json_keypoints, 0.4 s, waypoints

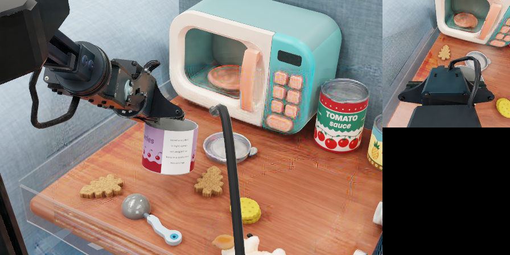R 297 131 94, 69 30 -66, 38 -92 -2, 5. Camera -163 -275 495, 66 49 -57, 60 -80 0
{"arm": {"points": [214.0, 94.7, 172.5, 292.2, 142.5, 94.0, 301.9, 119.0, 93.5]}}

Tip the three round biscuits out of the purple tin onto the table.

{"arm": {"points": [196.4, 114.8, 138.7, 282.2, 176.3, 80.8, 292.2, 158.9, 80.6]}}
